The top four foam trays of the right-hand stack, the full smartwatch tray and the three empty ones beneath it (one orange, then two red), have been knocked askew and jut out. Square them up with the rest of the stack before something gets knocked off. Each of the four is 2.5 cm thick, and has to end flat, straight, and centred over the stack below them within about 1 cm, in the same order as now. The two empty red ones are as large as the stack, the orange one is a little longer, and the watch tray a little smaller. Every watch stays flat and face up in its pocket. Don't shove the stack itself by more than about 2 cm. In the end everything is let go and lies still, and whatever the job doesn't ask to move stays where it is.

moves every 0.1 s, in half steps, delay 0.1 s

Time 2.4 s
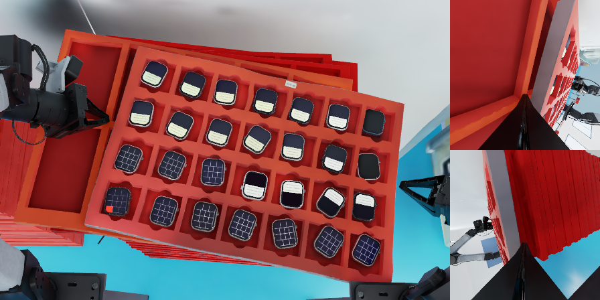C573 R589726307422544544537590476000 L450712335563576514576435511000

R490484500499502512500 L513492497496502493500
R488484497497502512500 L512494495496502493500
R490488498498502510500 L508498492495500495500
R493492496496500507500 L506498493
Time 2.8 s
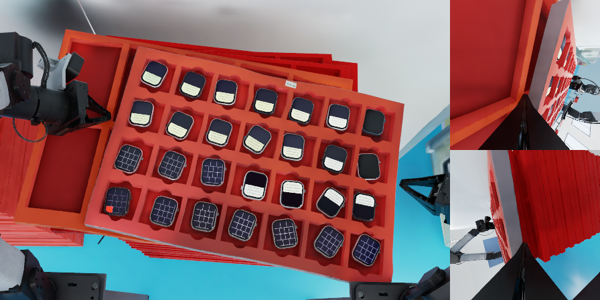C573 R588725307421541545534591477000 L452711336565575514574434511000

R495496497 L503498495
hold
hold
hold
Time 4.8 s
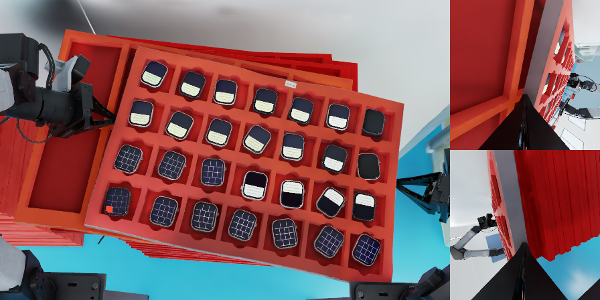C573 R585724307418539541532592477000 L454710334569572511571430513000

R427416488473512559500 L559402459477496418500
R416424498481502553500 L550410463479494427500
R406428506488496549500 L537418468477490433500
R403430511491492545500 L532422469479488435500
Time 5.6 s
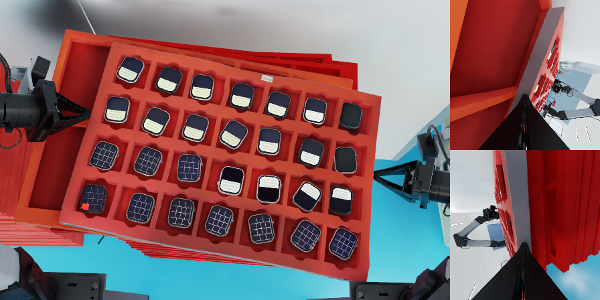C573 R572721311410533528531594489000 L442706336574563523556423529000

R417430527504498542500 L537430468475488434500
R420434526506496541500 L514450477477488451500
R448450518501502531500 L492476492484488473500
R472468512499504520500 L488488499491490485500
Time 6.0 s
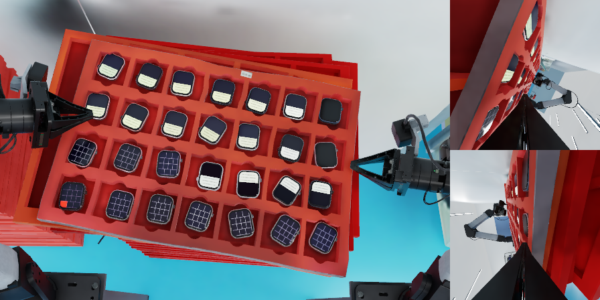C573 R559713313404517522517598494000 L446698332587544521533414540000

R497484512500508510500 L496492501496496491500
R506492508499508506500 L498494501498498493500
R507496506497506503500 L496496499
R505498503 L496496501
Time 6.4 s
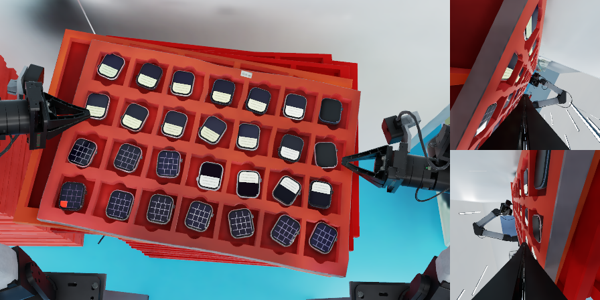C573 R558711314404514523513599495000 L446697332588542522530414541000

R505498503 L496498501
L496498501
hold
hold
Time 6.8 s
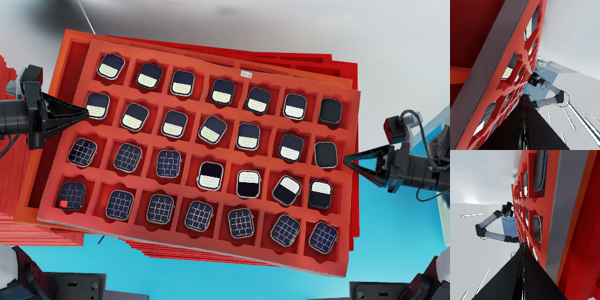C573 R559711315404513525512599492000 L445697332589540522529414542000

hold
hold
hold
R513502499503502495500 L485500502506496508500
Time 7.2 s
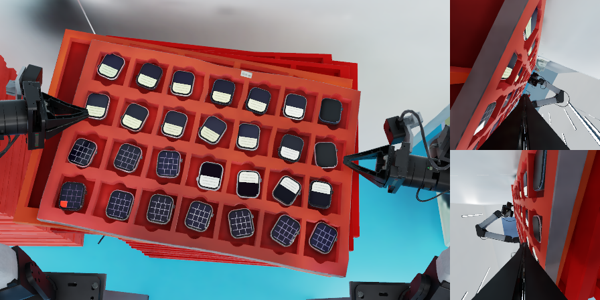C573 R559711315404513525512599492000 L445697332589540522529414542000

R523502497503504488500 L468498504511492515500
R538508495501506478500 L446504509519488525500
R549514493501506469500 L433508512522488534500
R547530495496502464500 L432526516521492540500
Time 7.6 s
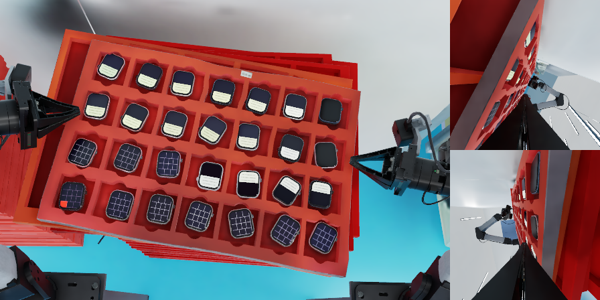C573 R563711314406517530515599492000 L440696333586542528530413540000

R541548494492498465500 L436542519516496543500
R516558492488488466500 L456556518509502539500
R502558492487482468500 L472564520505508536500
R493548496490482475500 L488562516500510527500
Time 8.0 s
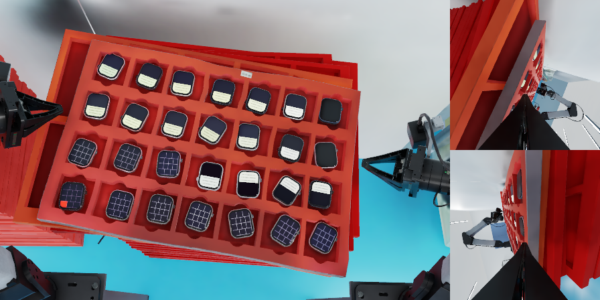C573 R568716314410530530528595489000 L432701335578552534540416536000

R488540497492482484500 L495552513498510518500
R492528500495488488500 L500532508501508515500
R496522499496492493500 L501518506503506513500
R499516498495494495500 L499512506503504511500
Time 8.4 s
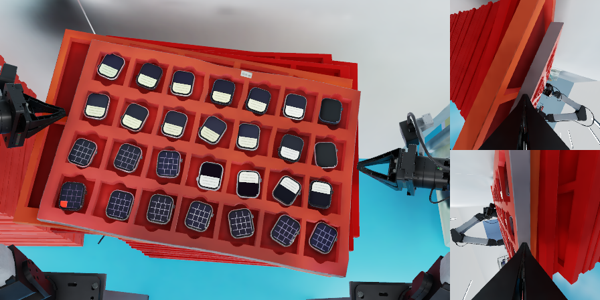C573 R567720314410537524535593489000 L432707336577556531545419537000

R499514498497494495500 L499510504503504511500
R499514498497496495500 L499510504503504511500
R497514495497496495500 L499510504501504511500
R497512495497496497500 L500508502502502509500
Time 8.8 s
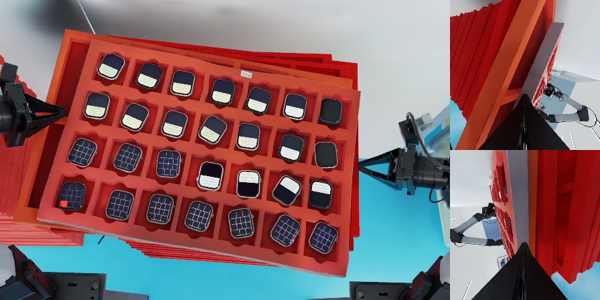C573 R567721314410538523536592488000 L432708337576558530547419536000

R497508495 L500504502501500506500
R500504498
hold
hold
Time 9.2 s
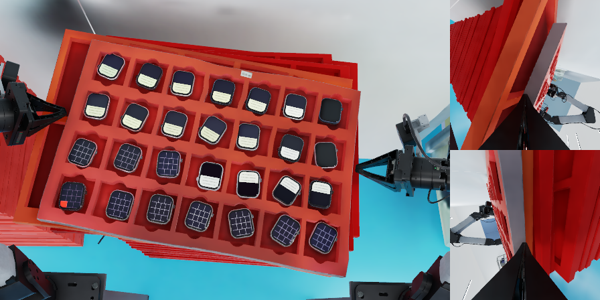C573 R567722314411539521537592488000 L431709337574560530550421534000

L501496496
L501496496
L500496498
L500496498
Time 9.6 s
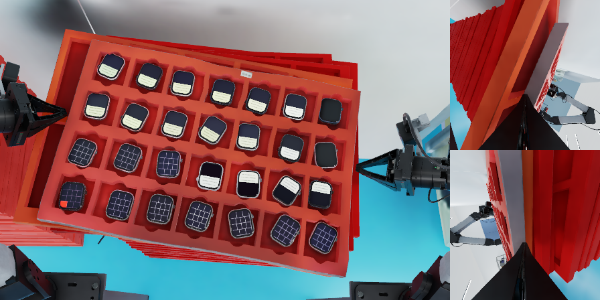C573 R567722314411539521538592488000 L431709337574560530550421535000

hold
hold
hold
hold
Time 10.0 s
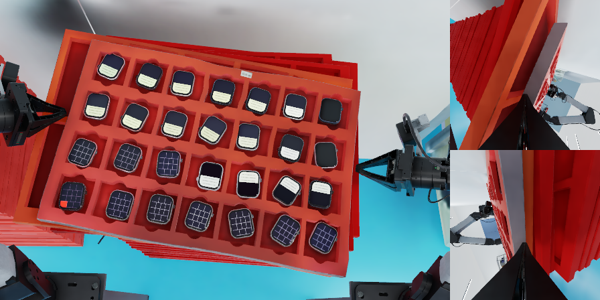C573 R567722313410539521537592488000 L431708337574560530550421535000

hold
R493496496497498503500 L513502499500506502500
R483492492495496505500 L523506497501512504500
R480488491494496507500 L531504493498512501500
R477488492494496509500 L532504487495510497500
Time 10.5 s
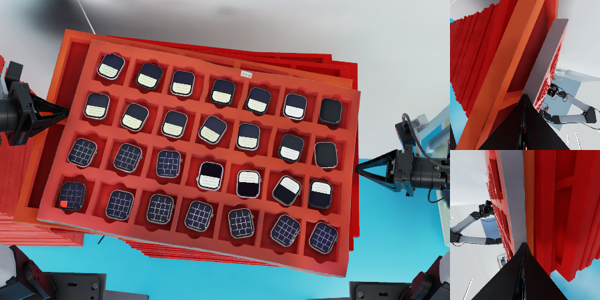C573 R566722313410539519537592487000 L433709337574561528552421534000

R477480494495500513500 L543498476489510487500
R474472496495504519500 L560492463482512479500
R467458498493508527500 L580478450478514466500
R459442500491510537500 L602466438472516454500
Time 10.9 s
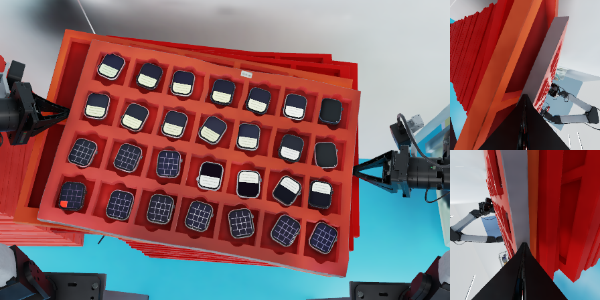C573 R565721312409538517536592486000 L433709337574561528552422534000

R466426506487520546500 L592442442472506439500
R470408511482528555500 L583420448473496425500
R459410515491522555500 L575422457479496427500
R445410522501514554500 L566424465484494430500
R436414527509508554500 L558428475489494436500
R431414530516506551500 L554432480494494439500
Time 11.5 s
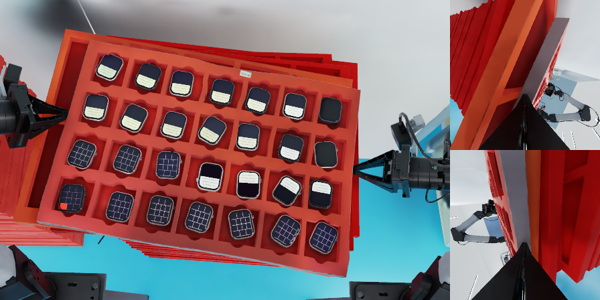C573 R564720313408536517534593487000 L432707336576558530546419537000

R438416526512508552500 L562434480494498441500
R448418520506512551500 L571434478494502441500
R455418516502514550500 L580434474492504440500
R457418516500514549500 L580436474492504440500
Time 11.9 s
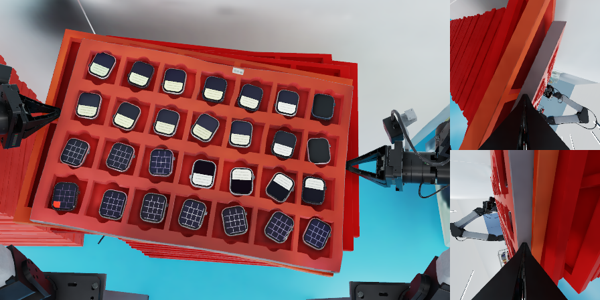C573 R561720314408534516533594492000 L430707337575557533545419537000

R457418514500514549500 L580436474492504440500
R457418514500512549500 L580436474490504440500
R457418514500512549500 L580436474490504440500
R457418514500512549500 L580436474490504440500
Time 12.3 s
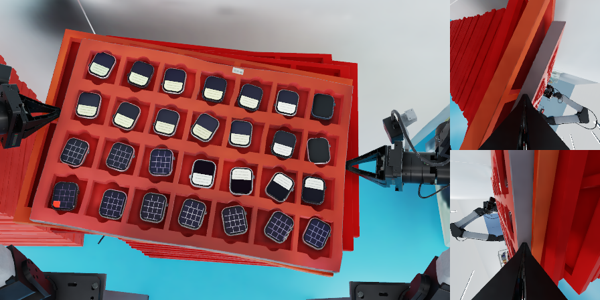C573 R561720314407534517533594492000 L430707337575557533545419537000

R457418514500514549500 L580436474490504440500
R457418514500514549500 L581436473490504440500
R440412518507508553500 L581432479495504437500
R424406523515502557500 L582430483502504435500
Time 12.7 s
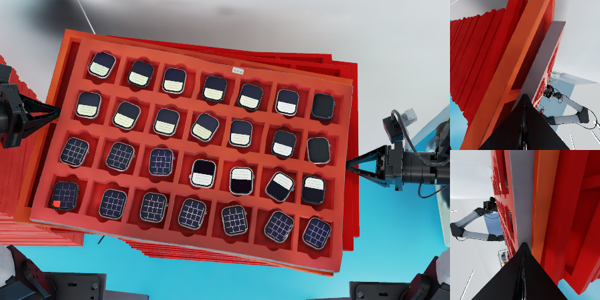C573 R561720315407534517533594493000 L429707337575557534545419536000

R417396527523498557500 L579428490506504435500
R417388529528494554500 L580428493509506436500
R427396521520498554500 L593430482502510435500
R437404515513500557500 L604434470494514433500
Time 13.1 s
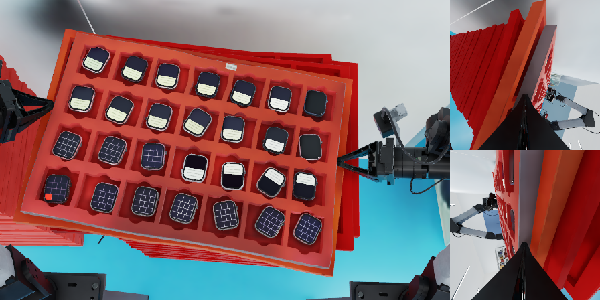C573 R557719316406533514533594501000 L425706341572556542548417529000

R444416511510500550500 L608446461487516437500
R449428508509500546500 L608458456483518442500
R464456504509500529500 L564474481494512466500
R481482503509498513500 L521492505505506489500
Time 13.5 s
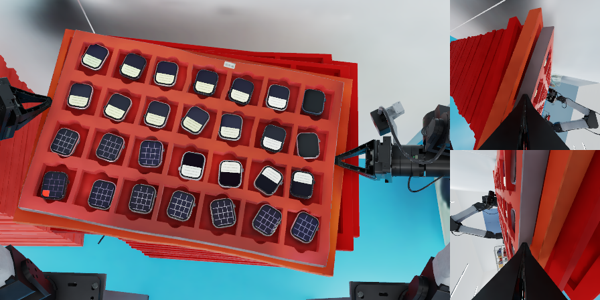C573 R556719317406532513533594502000 L425706342571556542548417528000

R509480504508512510500 L485478513509496498500
R540476506507524506500 L447462522515488506500
R560490508499534504500 L445478524508490510500
R572504516492538498500 L449496524501492513500
R549520528491524494500 L470530515486500513500
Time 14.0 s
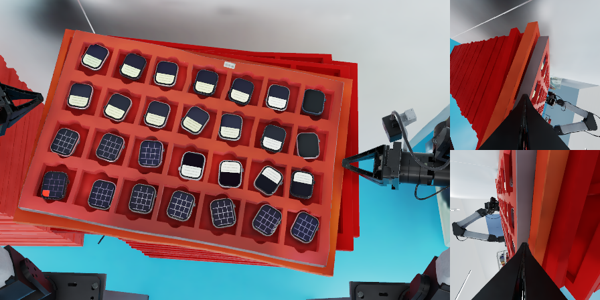C573 R563719316408531525530595495000 L419703344568556547549418528000

R523532532488510489500 L483556504472504512500
R503538532489500487500 L490570498467506510500
R495542530488496489500 L499572494467508508500
R493534521490498491500 L504556493476508506500
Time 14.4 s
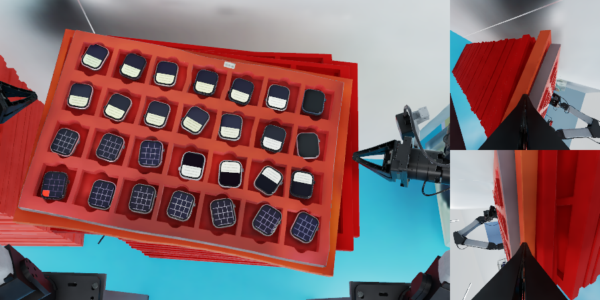C573 R566724320410536526534593489000 L417710345565565539553424537000

R494526515494498492500 L503542495483506504500
R498516510 L500530498489506503500
R500510510 L500522500493504502500
R502508509 L500518502496504501500
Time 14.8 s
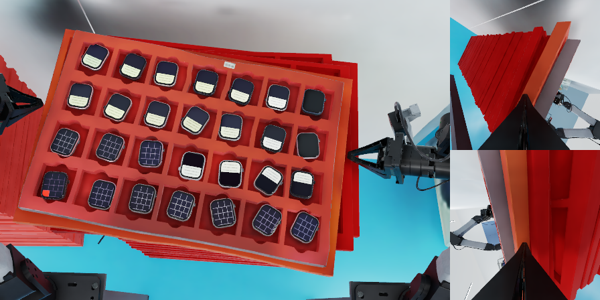C573 R565726321411539524536592486000 L418713344565568534555427541000

R502506509 L500516502
R501506506 L500516502
R501506506 L500516502
R501504506 L500514500
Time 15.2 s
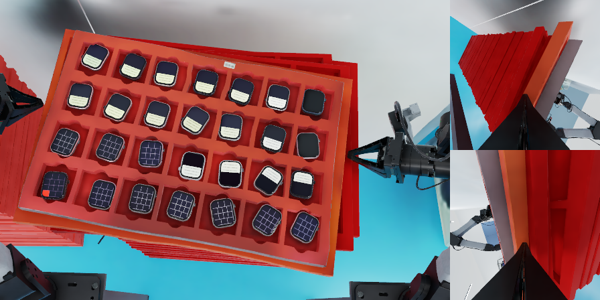C573 R565726322411539524537592486000 L418714344565568533555427541000

R501504504 L500508500
R500502502
hold
hold
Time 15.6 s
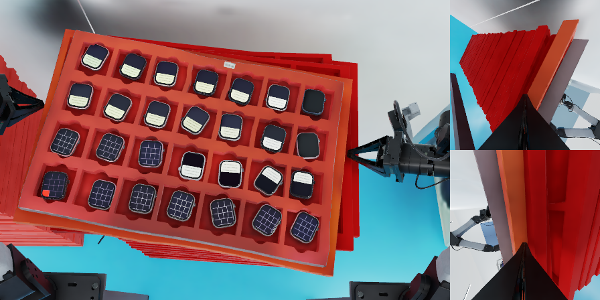C573 R565727322412540524537592486000 L418715344565569532556428541000

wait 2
R493504496500496498500 L504502501500502502500
R487510495502492492500 L508504502
R477508492501488494500 L514502501500504502500
R471506491501488496500 L518502500500506500500
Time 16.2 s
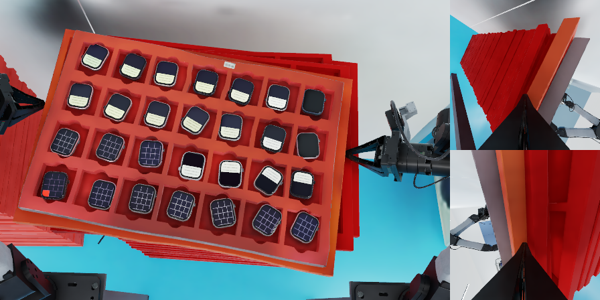C573 R563728322412541521540591488000 L419715344566569530557428540000

R473494491499492504500 L534500488494506492500
R473486491500494510500 L547498475488506483500
R462470489499494520500 L577488453477508468500
R448456487499492531500 L607480434468510453500
R437436487500492543500 L630464425461510441500
R429418489499494553500 L651448414456510427500
R438406491495500561500 L641434419458504420500
R450392494492508568500 L632418425460496412500
R453384497490512574500 L631410429461494406500
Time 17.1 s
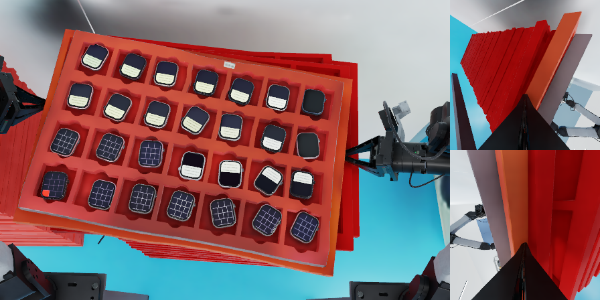C573 R562728322411542520540591489000 L420715344566569530558428539000

R459378498489516578500 L630400433463490398500
R464380512500516576500 L641400430462496402500
R470386523511516571500 L653404430461502406500
R473390535519514566500 L657408431462506412500
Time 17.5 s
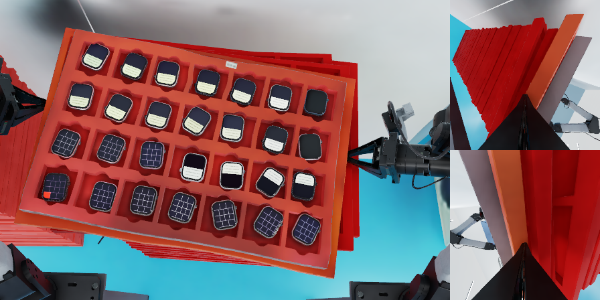C573 R563727321410538522536592485000 L421714343570565530552425541000

R478394540524514563500 L658410434461508416500
R471394534522510563500 L652412434461506416500
R463394526520508562500 L646412435461504416500
R454394518517504564500 L639412435463502417500
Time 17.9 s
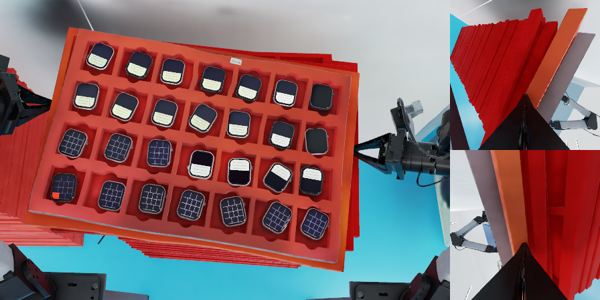C573 R566726325411537527535593487000 L424714343571565528553425540000

R452394513515502563500 L637412437462502419500
R450394510513502563500 L637412437462502419500
R451394508513502563500 L637412437462502419500
R451394508513502563500 L635412436462502419500
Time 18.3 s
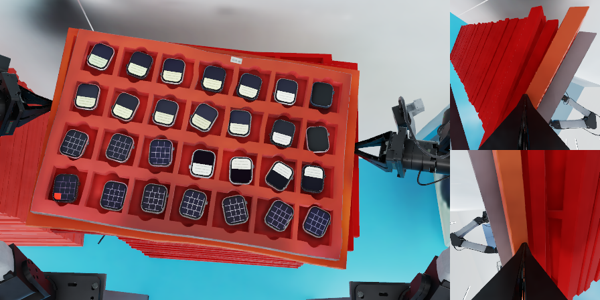C573 R567727325411537528535593488000 L424714343571565527553425540000

R449392506513502565500 L635412438464502419500
R449392506513502565500 L635412438464502419500
R456392520526500562500 L643410438464504419500
R461390534537500559500 L649410440464506419500
R465386543548498555500 L652410436462508419500
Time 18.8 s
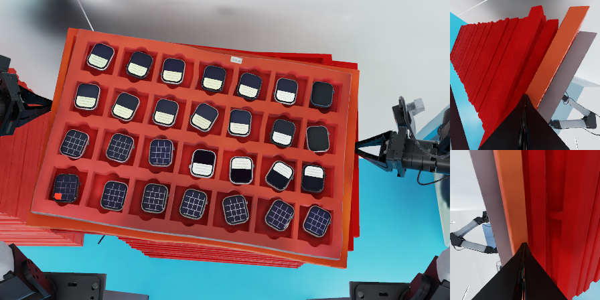C573 R567727326412537528536593490000 L425714343571565527553425540000

R464380547553496552500 L654410435462508421500
R455388534544494554500 L649416438463508423500
R446398520533492558500 L645422439466510428500
R439412504522488553500 L632436440466510436500
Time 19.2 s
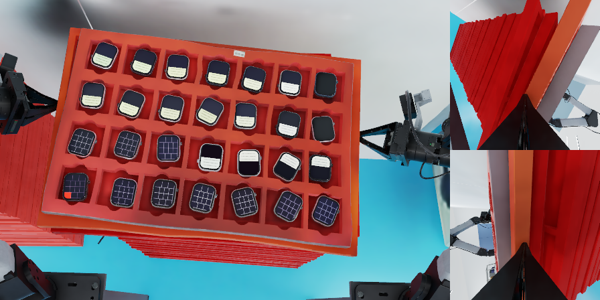C573 R570726333414536536540592502000 L427714343572565524554425539000

R433426490513484547500 L624448440468510445500
R446442493512486536500 L599462450474508456500
R460456496512488528500 L577470461481506467500
R475470502510492517500 L554478474488502474500
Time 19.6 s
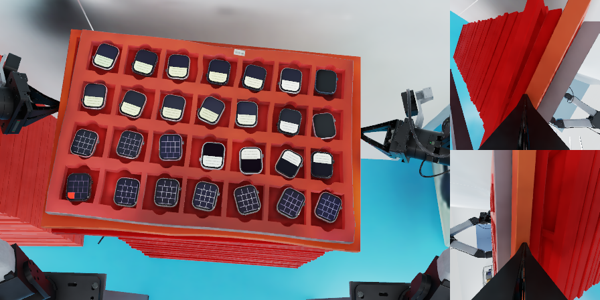C573 R571727333414536536540592503000 L427715343570567523557428538000

R490482506511494507500 L530486487494500484500
R517480508507504506500 L491472496502488492500
R543480510503512505500 L449460506510476500500
R534494521499508506500 L451478507502472500500
